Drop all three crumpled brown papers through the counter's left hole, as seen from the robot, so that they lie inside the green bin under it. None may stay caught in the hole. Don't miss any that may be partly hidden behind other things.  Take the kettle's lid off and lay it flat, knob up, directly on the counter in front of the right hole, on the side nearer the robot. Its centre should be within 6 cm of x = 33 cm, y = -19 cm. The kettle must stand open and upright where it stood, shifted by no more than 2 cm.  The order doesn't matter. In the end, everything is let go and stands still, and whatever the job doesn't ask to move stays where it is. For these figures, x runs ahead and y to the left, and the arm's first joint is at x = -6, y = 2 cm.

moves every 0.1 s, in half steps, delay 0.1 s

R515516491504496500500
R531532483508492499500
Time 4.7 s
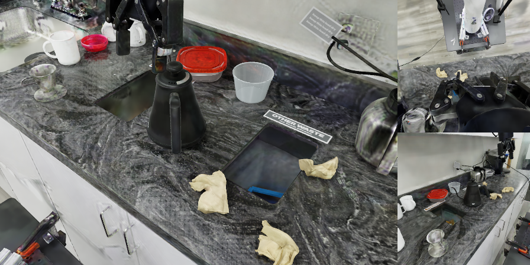C540 R475567363489597476431510571088e399493293

R565564464514482499500
R590588448518474496500
R609608434520468496500
R616616428522466494500
R616620428520464494500
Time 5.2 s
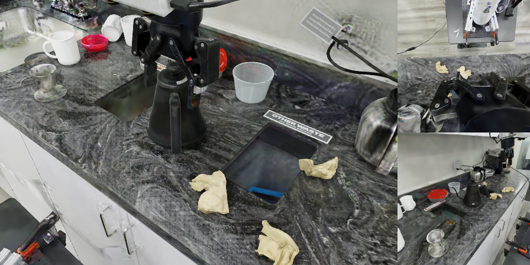C540 R488580356492599485423504564088e402493292

R616620430518462494500
R618620431514460495500
R621620433512460495500
R623620433510462495500
R625622435508462495500
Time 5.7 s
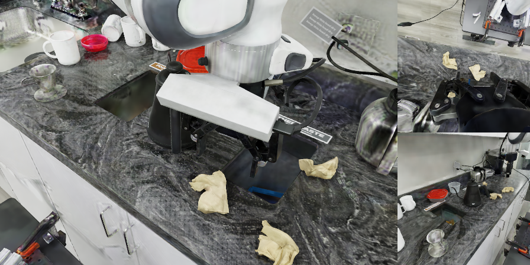C540 R510603343497600495411500545088e412493297

R615614442508466497500
R612604448506468497500
R595578462504474498500
R582560471502478496500
R557534485500486496500
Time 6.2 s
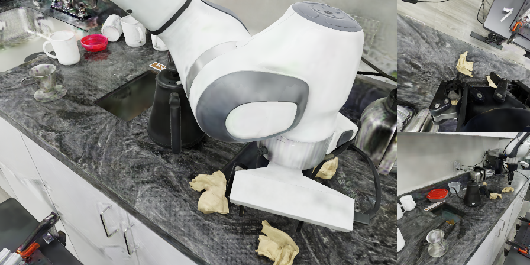C540 R527623332499600500404499528088e428495308

R538514495500492498500
R526500500
R520494502
R514492501
R512494501
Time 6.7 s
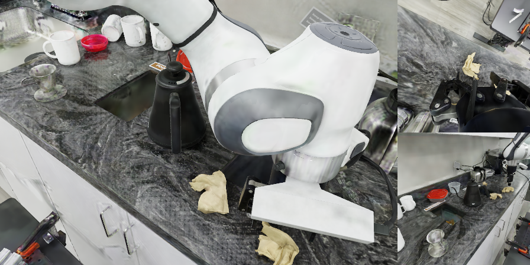C540 R531627331500600499403500524088e434497313

R510496499
R506498497
hold
hold
hold
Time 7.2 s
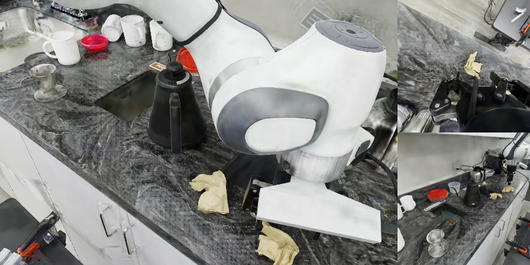C540 R533626331500600500403500523088e434497313

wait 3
R498524504
R497550506
R497582506
R501604506
R499600506
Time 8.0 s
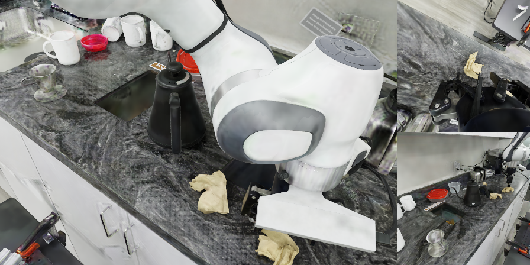C540 R532632331499600501403499523088e437499316

R500586502
R500554502
R502526502
R502506502502498496460
R504498504502500496460
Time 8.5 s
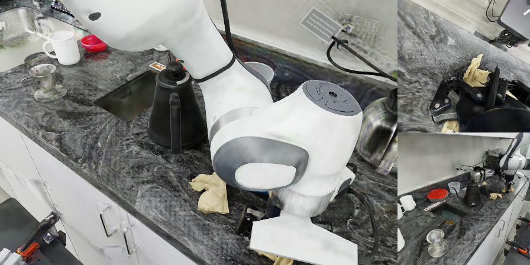C540 R532645331498600499403498523087e445503322

R502498504502500496460
R492504505502500498460
R486508505500498500460
R486508503500498500460
R486508501500500500460
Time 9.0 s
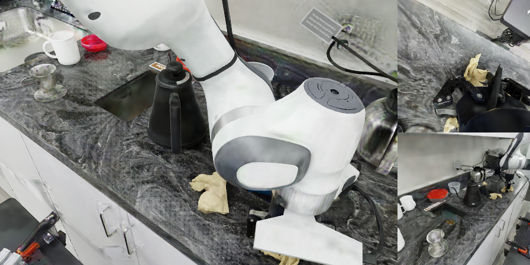C540 R534644331500600500403500523067e445503322

R488508501
R488508499
R488508499
R484484501
R480462504
R463434509502502500490
R447408517
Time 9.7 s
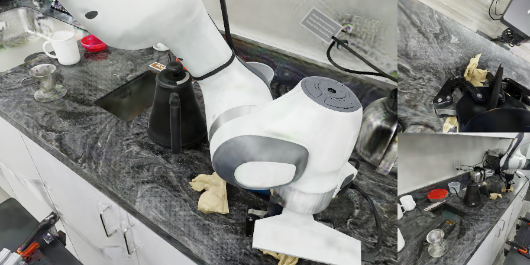C540 R533643332501600500402501522067e443502321

R414390530504510500490
R387380538506514499490
R356386551508516499490
R337396560510516499490
R324414572510516499490
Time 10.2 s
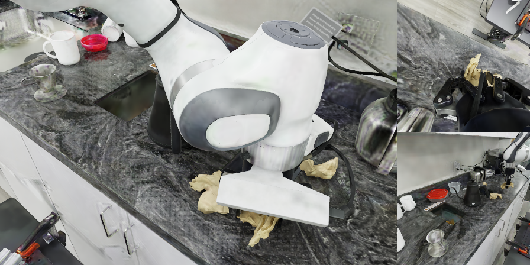C540 R520627340502600502403502526067e427495309

R320426576510518497490
R324442582508518497490
R329454585508518495490
R337464593506518495490
R346474598506520495490
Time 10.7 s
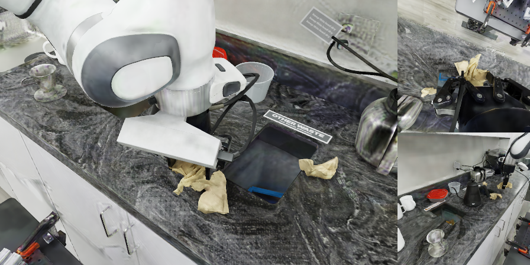C540 R490616358505600508406502533067e405493292

R357482609506520497490
R366488620508522497490
R383496633510522497490
R394504642510522497490
R409514653508522497490
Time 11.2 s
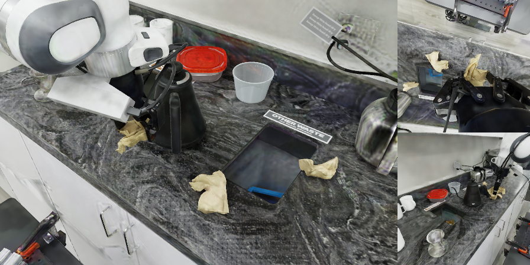C540 R464614381508599511409503542067e397494289

R422522661506522499490
R439530676506522501490
R450536687506522501490
R469546693506522501490
R481552696506522501490
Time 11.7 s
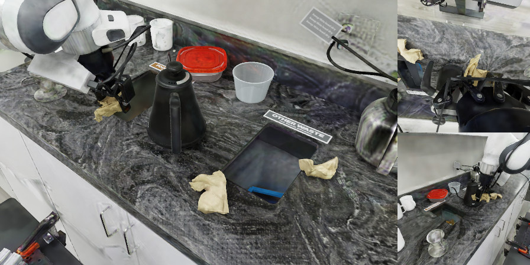C540 R449617409513598516414503551067e404493305

R499560699506522501490
R511566698506520503490
R520570681506520503490
R522572665504518502490
R519568625502514500490
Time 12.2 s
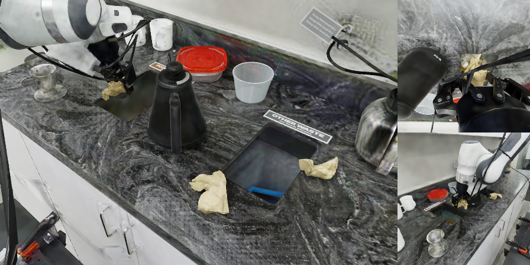C540 R446626441514597519419500559067e419498332

R518562593502510498490
R517542559502508498521
R517522535502508496521
R518508521502506496521
R515500515499506494514
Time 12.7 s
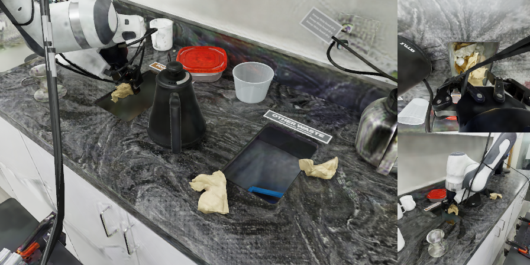C540 R447635453513597520421498562079e427506345

R513498511499506494505
R513500509499504494500
R510502505
R508502501
R506502499
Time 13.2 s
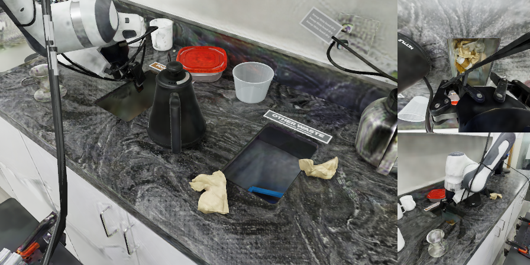C540 R448635455515597520422499563088e426506346

hold
hold
hold
hold
R496488482500504502500
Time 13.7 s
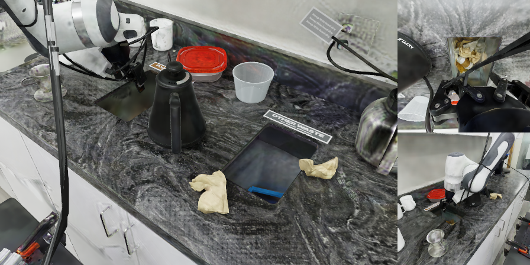C540 R449635455516597520423500563088e426507346

R497476466500506502500
R494448428501512506500
R492422390501518508500
R495396352501524510500
R499382325503524508500
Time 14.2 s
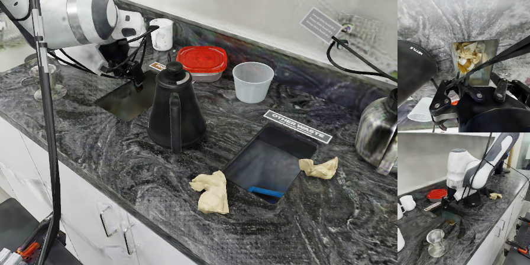C540 R449630450514597519428497569088e423503340

R512380312503522508500
R523386305503522508500
R542398310505522508500
R558408316505522506500
R579424328507522507500
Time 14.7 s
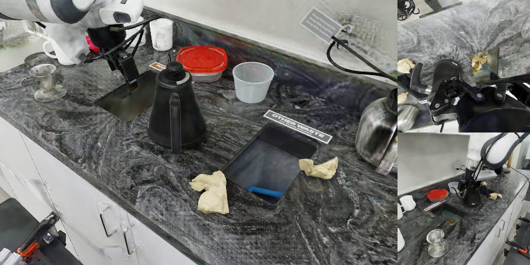C540 R454610422511598517442492581088e409493313

R594436337507522507500
R608454354509520507500
R615468369509520507500
R621490389509518509500
R622508405507518509500
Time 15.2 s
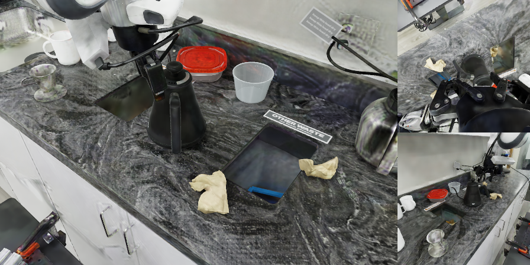C540 R476598395509598518457487589088e401493296

R630532422505518508500
R639548438503518508500
R651568457503516506500
R662586472502518504500
R669600481498518504500
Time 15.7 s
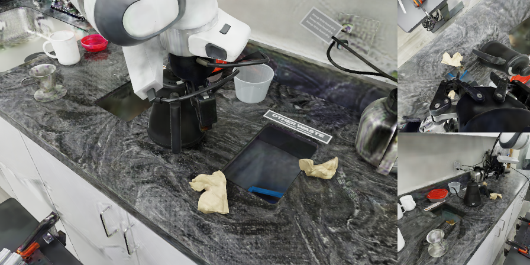C540 R500604379507598518471484594088e409493300

R674608487496518504500
R680604494494518505500
R685598498492518505500
R693580501488518505500
R695566503485516507500
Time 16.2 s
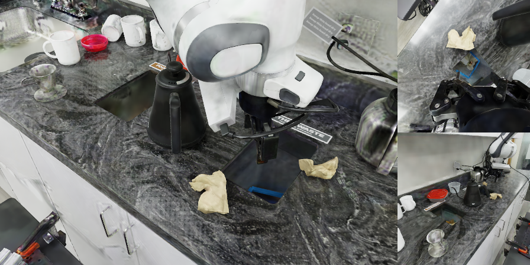C540 R528620375505599512485488598088e432498319

R679546506483516510500
R663532508483516510500
R629522507487514507500
R601516505488510505500
R564512502494506505500
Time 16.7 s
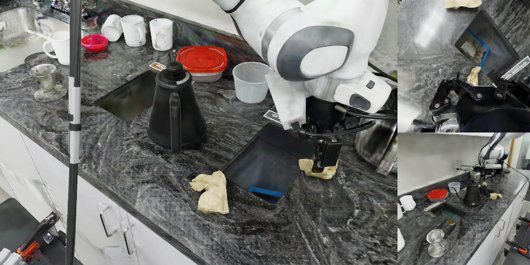C540 R556627375501600502494498600088e452512333

R540508499
R522504496
R514502495
R509502493
R507502493
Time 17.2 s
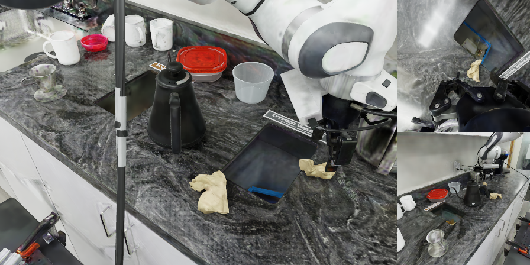C540 R561628376500600499496501600088e457517336

R505504493
R504504498
R500504502
R499502506
R497500506
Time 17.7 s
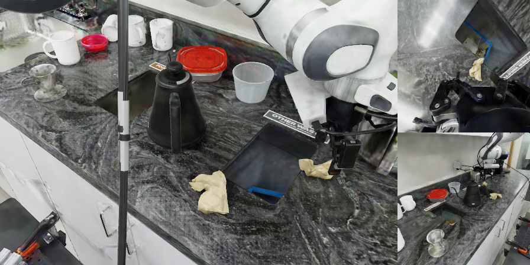C540 R563628375500600499497501600088e458517335

R498498504
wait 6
R507520507500494500500
R515540513500488500500
R519566514500486498500
R523588514500488498500
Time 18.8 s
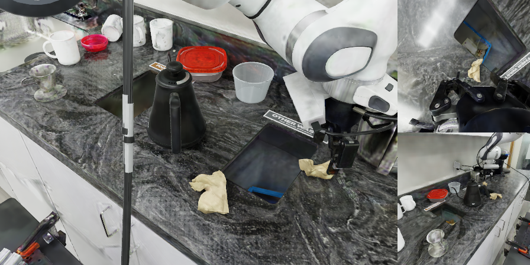C540 R562630376499600500495500600088e459519336

R525586510500492496500
R523574508502494496500
R521546506501496494500
R519522506503496494500
R517506507503496494460
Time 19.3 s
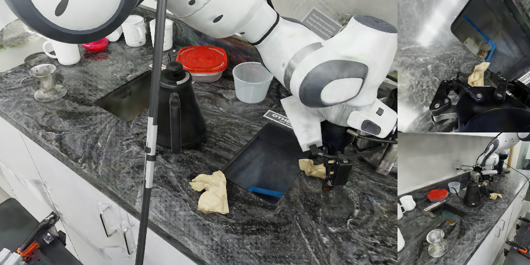C540 R563643377497600498492501600088e464525338

R514502505503496494460
R514502505502496496460
R512504503502496496460
R510504503502498496460
R508506501502498496460
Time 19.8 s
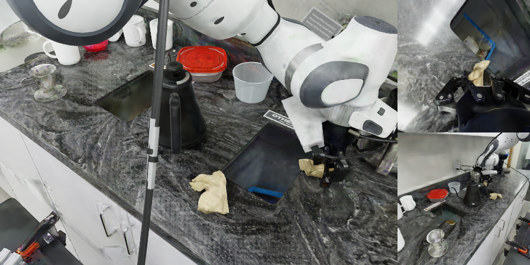C540 R565643377499600499490501600050e464525339

R502508500500500498460
R498510498500500500463
R498510498500500500463
R498510498500500500463
R493492495
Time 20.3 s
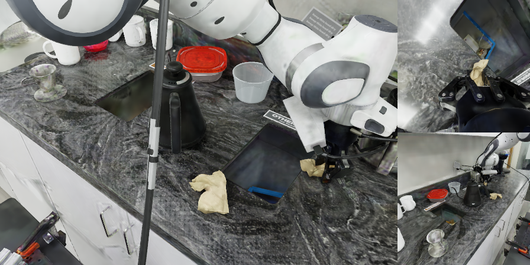C540 R566642378500600500490500600037e464525338

R489474493
R474454478500496500490
R459434463
R424416436502492498490
R396406413502490498490
R360406396502486496490
R336410390502484496490
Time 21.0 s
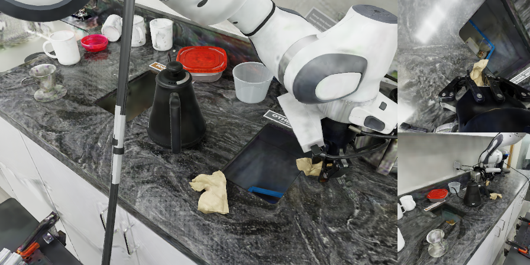C540 R560635371501600501486499599037e457517333

R312418398504484496490
R299426409504482496490
R291432430503482494490
R287438446505480493490
R285442471505480493490
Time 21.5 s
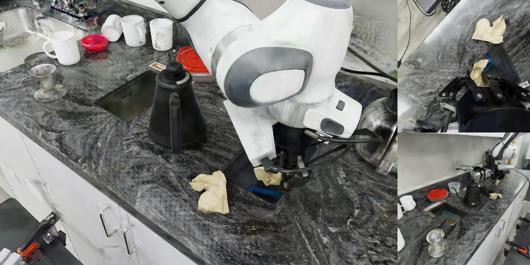C540 R532624357502600503476498597037e435499318

R286446487507480491490
R292450508507482491490
R297454522507482489490
R305458541507484489490
R314464552507484487490
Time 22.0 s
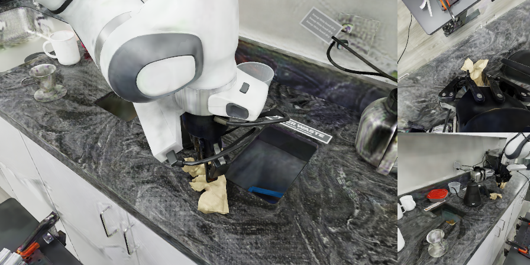C540 R498617359504600507462495592037e409492300

R327472567505484488490
R338478580505486490490
R356486597507486489490
R373494611507488491490
R393504626507488493490
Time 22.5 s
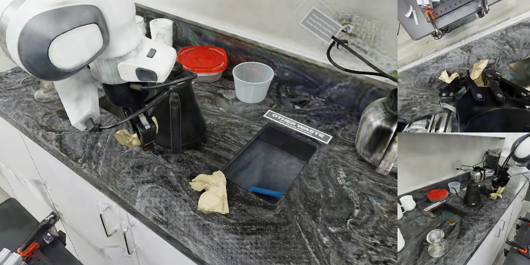C540 R468614376509599511449496586037e395495289

R410512638505488493490
R431522653504490496490
R446528667502490498490
R465536678500490498490
R480542682498490498490
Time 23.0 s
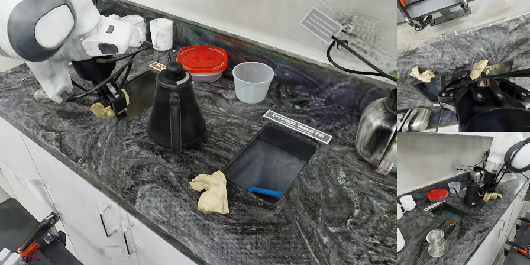C540 R451615403514598517439495579037e400493300

R496548685498492498490
R510552686500494498490
R522554685500494498490
R528558684500494498490
R529558668500496498490
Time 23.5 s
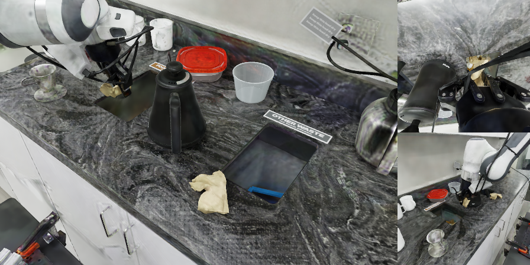C540 R449623434514597518432496573037e417496327

R527558652500496496490
R522554615
R521548582
R520528546497504494540
R518510525497504494540
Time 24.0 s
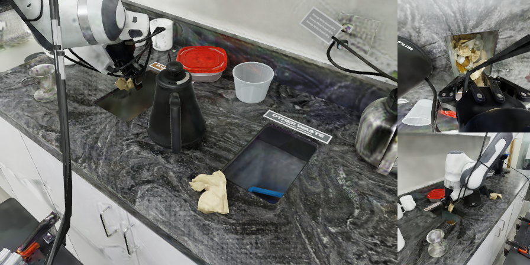C540 R451635457512597520429494570037e429507347

R517494511497504492540
R514488503497504492540
R514486499497504492533
R512488497497506492524
R510490495497504494514
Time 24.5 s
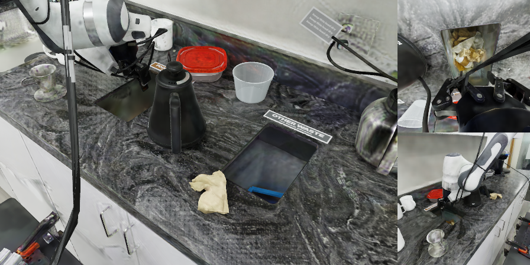C540 R452636460513597521429494570079e430510349

R507492493496504496505
R505492492
R503494494
R501494494
R500498496
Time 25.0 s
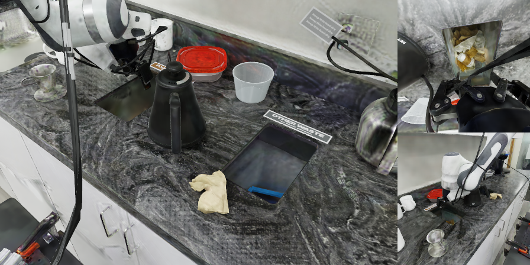C540 R453635460515597519430497571088e429510350

R498500496
R498502496
R498502496
R498502496
R498502496
R498502496
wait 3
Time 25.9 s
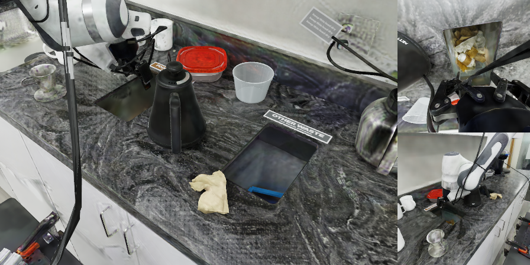C540 R453635459515597519430497571088e429509349

R494490482500498500500
R489482467498494500500
R478464428494490501500
R469448394492484501500
R464434359488478501500
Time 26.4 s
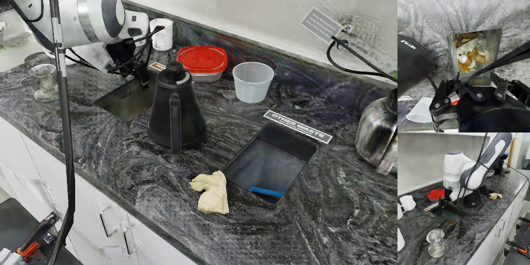C540 R452633454515597517429499570088e427506345

R464426337486476499500
R474426322486474499500
R484430315486472499500
R504440313486470501500
R518446316488468501500
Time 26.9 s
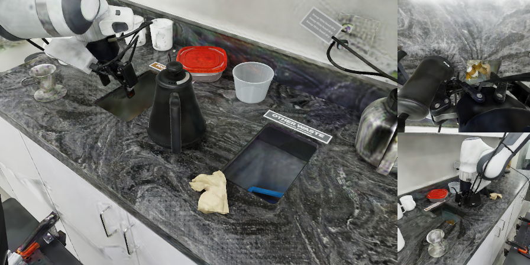C540 R447622427512599510420504560088e414495324

R540456320490468503500
R555464327492466503500
R568474339494464505500
R576480355496464504500
R586490378499464506500
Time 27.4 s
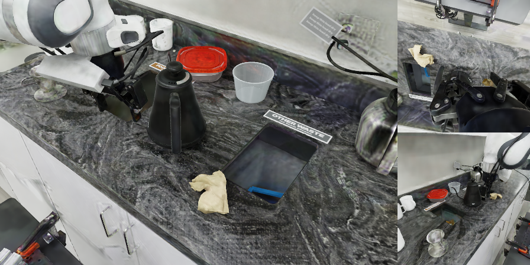C540 R456617393509600503410507544088e402492301

R593498397499464506500
R613510416497460506500
R632520426494458505500
R651532441494456505500
R667540455494456505500
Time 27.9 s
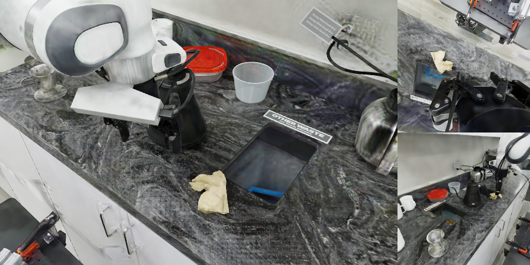C540 R474618373504600503403503524088e403493295

R666544473494458505500
R663546484494462503500
R636542496496470500500
R613536504498476500500
R577524513500484500500
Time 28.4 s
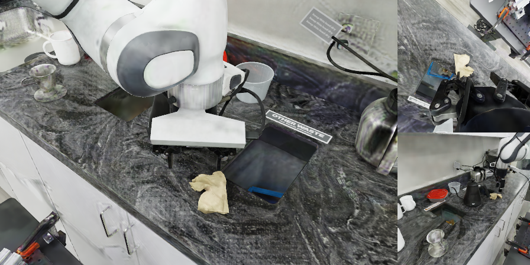C540 R496624364500600500400500503088e416493305

R556514517502488498500
R540506517502492498500
R533500515504494498500
R529500515504496498500
R529500513504496498500
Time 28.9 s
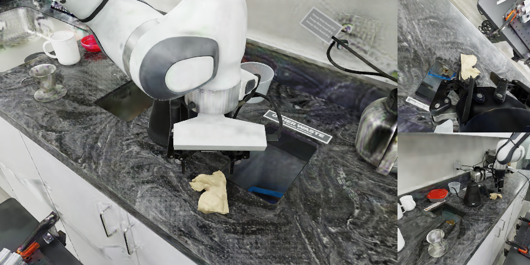C540 R501626364499600498400499499088e422493310

R525502512
R519504508
R510504505
R504502504
hold
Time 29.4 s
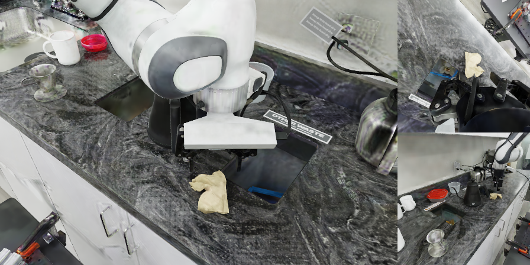C540 R505627365500600500400500497088e423494312

hold
R496498500
R496498500
R496498498
R498498498
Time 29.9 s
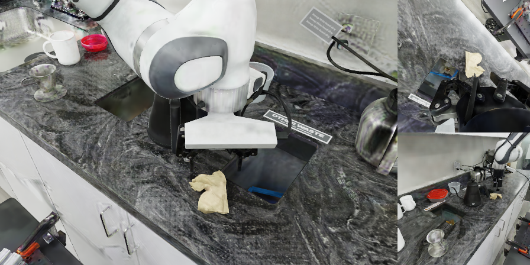C540 R505627366500600500400500497088e424494313

R498498498
R498498498
R496498498
R496498498
R496498498
R496498498
R496498498
R496498498
R496500498
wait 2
R493524491500494500500
R488546483500488498500
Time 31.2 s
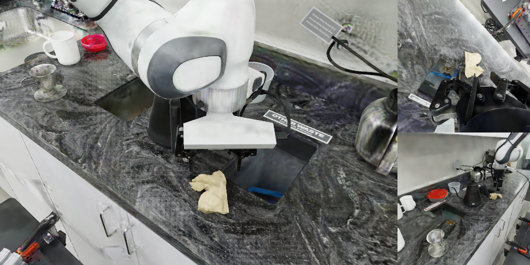C540 R504627365500600500400500497088e423494312

R488576481500486498500
R492600481500488500500
R499596488498492500500
R507586493498494500500
R512558499
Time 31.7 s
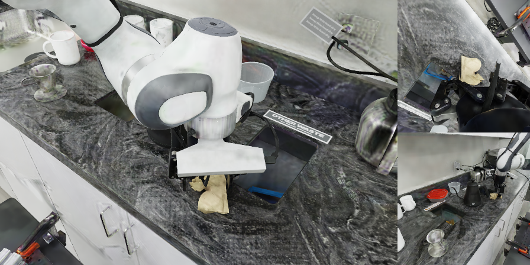C540 R501639362501600501400501492088e427495316

R512534503
R510518503498496500460
R512510505500496500460
R510506505500498500460
R510506505500498500460
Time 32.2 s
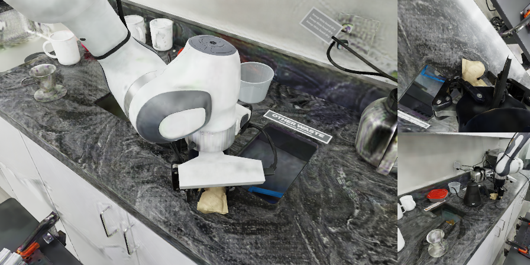C540 R501644362501600501400501490070e430497319

R506506501498500502460
R502508500498500502460
R500508498498500502460
R498508496498500502460
R496508496
